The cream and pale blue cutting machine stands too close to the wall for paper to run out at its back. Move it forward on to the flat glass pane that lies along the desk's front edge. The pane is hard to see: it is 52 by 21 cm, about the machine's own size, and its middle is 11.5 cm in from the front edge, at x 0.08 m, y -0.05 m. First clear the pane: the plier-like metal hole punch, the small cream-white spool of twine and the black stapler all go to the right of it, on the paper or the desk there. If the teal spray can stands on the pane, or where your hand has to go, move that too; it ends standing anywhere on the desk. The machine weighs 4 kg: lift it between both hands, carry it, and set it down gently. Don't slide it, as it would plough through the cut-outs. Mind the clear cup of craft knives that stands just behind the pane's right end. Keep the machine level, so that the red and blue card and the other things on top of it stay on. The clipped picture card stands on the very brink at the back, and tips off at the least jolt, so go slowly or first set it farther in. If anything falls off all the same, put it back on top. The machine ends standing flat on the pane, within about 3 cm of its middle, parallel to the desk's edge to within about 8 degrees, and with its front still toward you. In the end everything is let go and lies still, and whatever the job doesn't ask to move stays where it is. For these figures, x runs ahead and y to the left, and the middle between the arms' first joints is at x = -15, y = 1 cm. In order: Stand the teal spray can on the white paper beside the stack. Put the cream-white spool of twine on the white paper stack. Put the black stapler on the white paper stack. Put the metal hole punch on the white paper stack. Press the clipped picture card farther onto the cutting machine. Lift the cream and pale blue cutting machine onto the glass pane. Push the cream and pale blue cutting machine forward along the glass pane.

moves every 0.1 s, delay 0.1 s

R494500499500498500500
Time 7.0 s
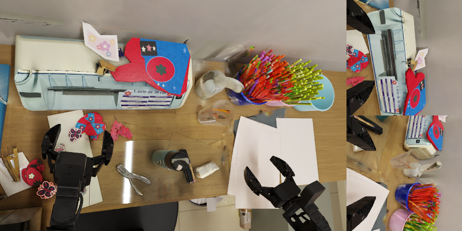C568 R638674242477562575596501529106e647593119 L500668268511556582599499488106e488621133

R488500498500496500500
R474499496500491500500
R465499495500488500500
R472499496500491500500
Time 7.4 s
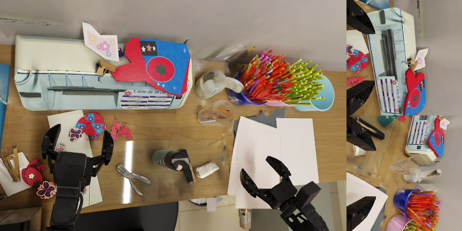C568 R632674241471562573593500537106e648592119 L500668268511556582599499488106e488621133

R472500495499491500500
R466500494499488500500
R461500493499486500500
R475500495500492500500
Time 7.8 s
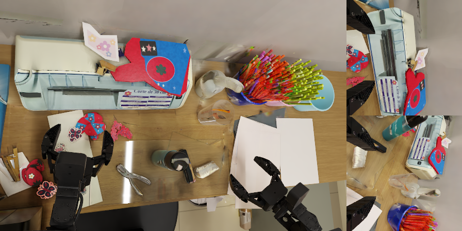C568 R620674239461563567586500551106e652591121 L500668268511556582599499488106e488621133

R475499496500492500500
R468499495500489500500
R461498495500487500500
R475499496500492500500
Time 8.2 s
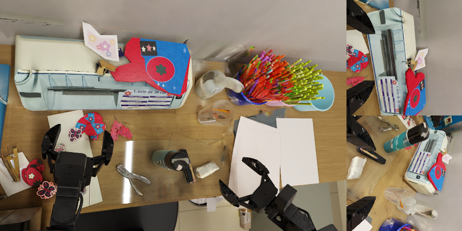C568 R608674236452563561578500562106e656591124 L500668268511556582599499488106e488621133

R475499496500492500500
R469500494499489500500
R464498495499487500500
R475498497500491500500
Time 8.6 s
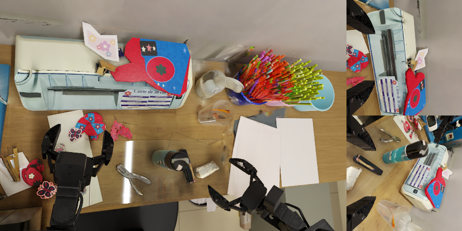C568 R597674234444564553569500572106e659593128 L500668268511556582599499488106e488621133

R479498498500493500500
R480500497500493500500
R481499498500494500500
R485500497500495500500
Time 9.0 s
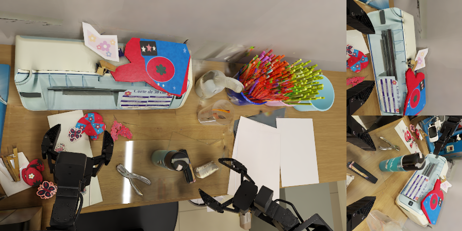C568 R589674233440564547561500579106e662595133 L500668268511556582599499488106e488621133

R487499498500496500500
R490499498500496500500
R494499499
R495500499
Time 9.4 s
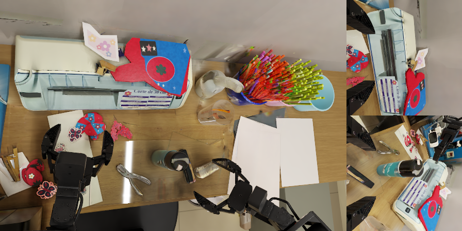C568 R584674232437564544557500582106e663597135 L500668268511556582599499488106e488621133

R494500499500498500500
R493499499
R493499499500497500500
R494500499
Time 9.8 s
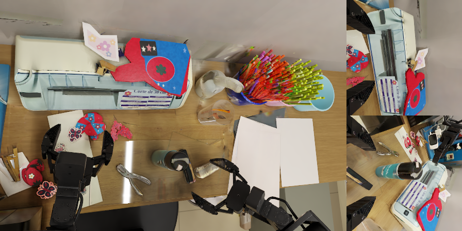C568 R582674231436564542555500583106e663598136 L500668268511556582599499488106e488621133

R497500500
hold
hold
hold
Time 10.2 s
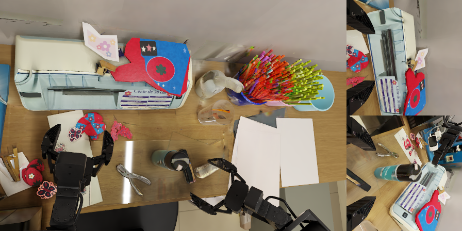C568 R581673231435564541554500584106e663599138 L500668268511556582599499488106e488621133

R495501503
R490503507
R479504514500500500492
R472506519500500500492
R477503516501500501493
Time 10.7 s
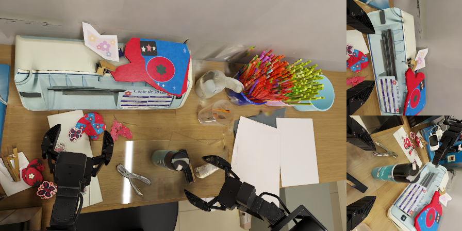C568 R575675234436565541554500584103e661604141 L500668268511556582599499488106e488621133

R480503514501500501490
R482505512500500500493
R481503512500500500495
R487502510
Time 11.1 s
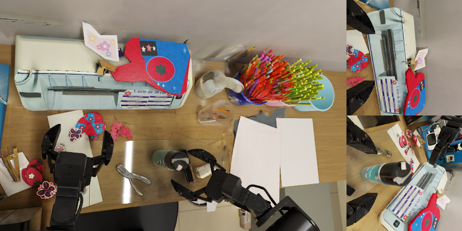C568 R567677239435565541553500585093e656612147 L500668268511556582599499488106e488621133

R489501508500501501494
R491502507500501500495
R492502506
R493501505
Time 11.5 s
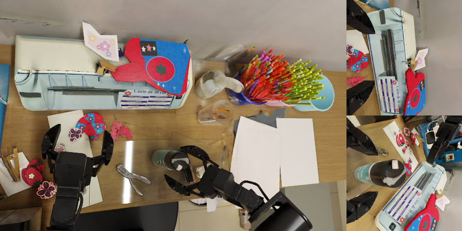C568 R563677242436565541554500584088e653616150 L500668268511556582599499488106e488621133

R494501504
R496502503
R496501504
R495502504
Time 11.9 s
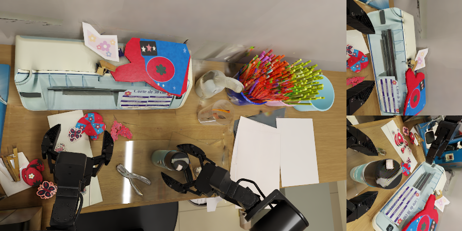C568 R561678243436565541554500584087e651618152 L500668268511556582599499488106e488621133

R495501504
R498501502500500500460
R500501501500500500460
R500501500500500500460
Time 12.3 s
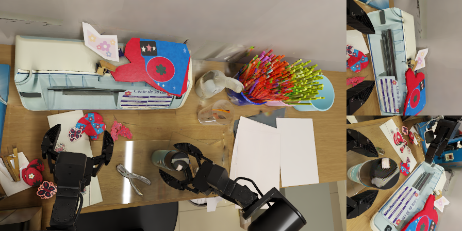C568 R559678244436565541554500584071e650619153 L500668268511556582599499488106e488621133

R500500500500500500460
R500500500500500500460
R500500500500500501460
R500500500500500500460
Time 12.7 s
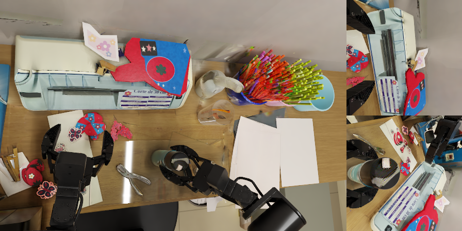C568 R560678245436565541554500584058e650619153 L500668268511556582599499488106e488621133

hold
hold
hold
hold
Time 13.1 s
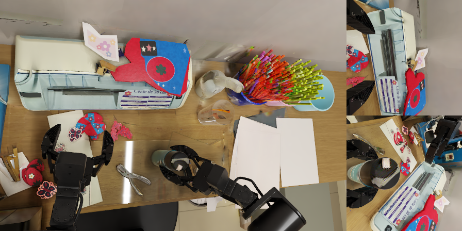C568 R560678245436565541554500584058e650619153 L500668268511556582599499488106e488621133

R500495500
R500490500
R500477501
R501467502501501501490
R511462506502503501490
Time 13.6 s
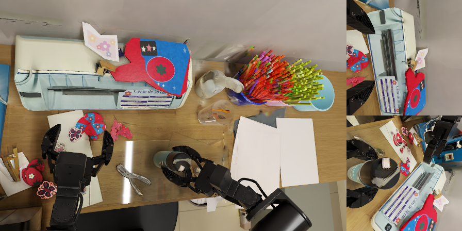C568 R560673244437566541554500584058e651618152 L500668268511556582599499488106e488621133

R521462507501505501490
R530473508501507501490
R534482509502508501490
R534490507501508500490
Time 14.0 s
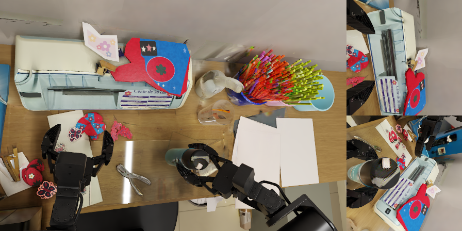C568 R569662247439565546561501579058e652615148 L500668268511556582599499488106e488621133

R533492507501509500490
R534494507501509501490
R537496507501509500490
R524498505501506500490
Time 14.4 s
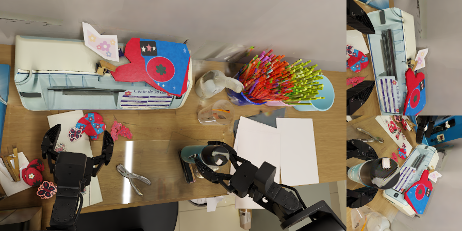C568 R583660249445565553570500571058e651611140 L500668268511556582599499488106e488621133

R523498504501506500490
R529498505501508501490
R538499507501510500490
R524499504500506500490
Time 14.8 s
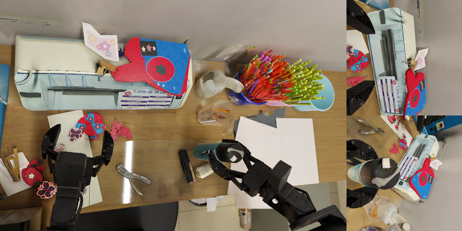C568 R595660251451565559577500564058e649609135 L500668268511556582599499488106e488621133

R524498504500506500490
R530498505501508501490
R539499507501510500490
R524499504501506500490
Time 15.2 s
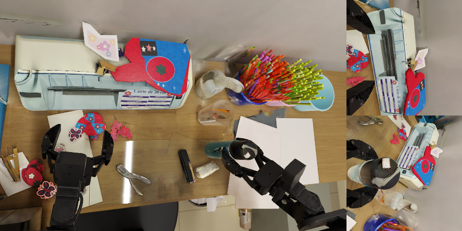C568 R606660253458565563583501555058e646608131 L500668268511556582599499488106e488621133

R524499504501506499490
R530499504501509500490
R539499505501511500490
R525498504501507500490e504496498
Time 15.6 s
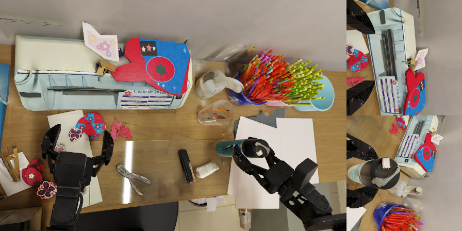C568 R618661254465565568589500546058e644607129 L500668268511556582599499488106e488621133

R525499504501507499490e507495499
R531499503500508499490
R539500504500511499490
R525499504501507500490
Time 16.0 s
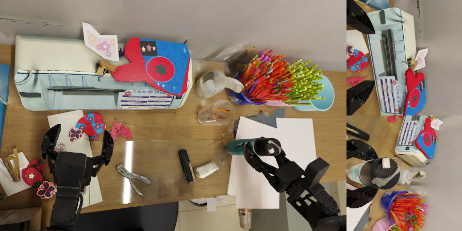C568 R629662256473565571594500535058e644606128 L500668268511556582599499488106e488621133

R525499504501507500490e502498500
R531498504501509500490e503498500
R540499504501511499490
R525499504501507499490
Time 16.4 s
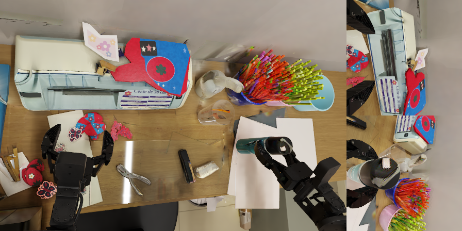C568 R641662257482565574597501523058e643607128 L500668268511556582599499488106e488621133

R525499504501507499490
R532498504501509500490e505500503
R541499504501511500490e506500504
R526498504501506499490
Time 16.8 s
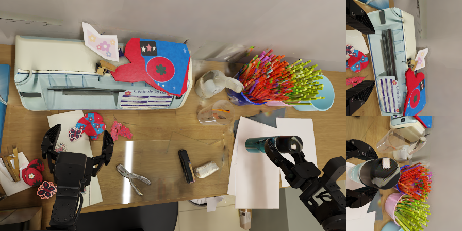C568 R652663258491565575599501511058e642608129 L500668268511556582599499488106e488621133

R525498504501507499490
R531499503501509500490
R541500503501511499490e506502505
R526498503501507499490e509497503
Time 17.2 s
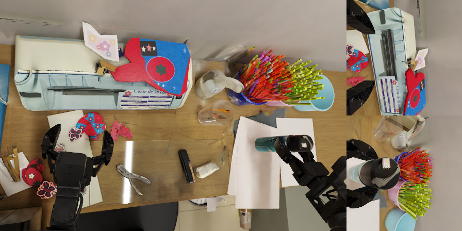C568 R664664258500565576600501500058e643609131 L500668268511556582599499488106e488621133

R526497502501505499490
R531499501501507500490
R540499501501510499490
R525498502501506499490
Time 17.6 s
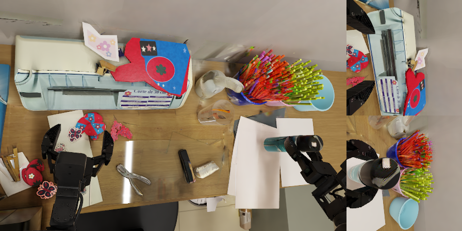C568 R676665258508565575599500490058e645610132 L500668268511556582599499488106e488621133

R525499501501506499490e508498503
R532500499501508500490e509498504
R541499498501509499490
R527498500501505499490
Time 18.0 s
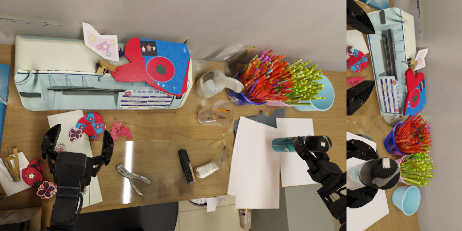C568 R687666258515565574598501479058e647610134 L500668268511556582599499488106e488621133

R526497501501505499490
R532498501501507499490
R540499500501509499490
R526498501502506499490
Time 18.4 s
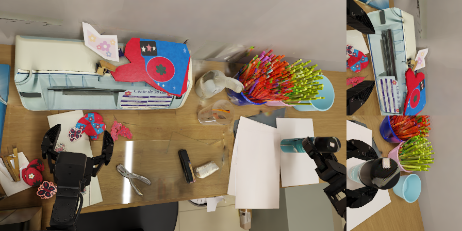C568 R699667257522565572596500470058e648612137 L500668268511556582599499488106e488621133

R526497501501506499490
R533498500501508500490e510500509
R541498499501509499490e512500511
R527497500501505499490
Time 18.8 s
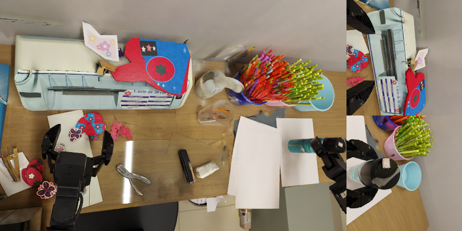C568 R710668256529566570592500461058e650613141 L500668268511556582599499488106e488621133

R526497501501506499490
R533498501501508499490
R540498499501509499490
R526497501501505499490
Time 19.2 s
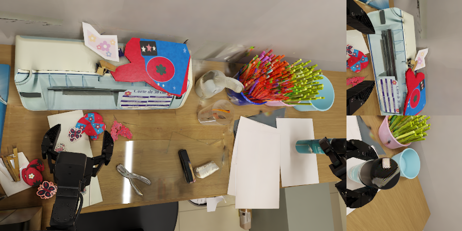C568 R722669255536565566588500452058e653614145 L500668268511556582599499488106e488621133

R527497500501506499490
R534498500501508499490
R541497499501509499490
R526496501502505499490
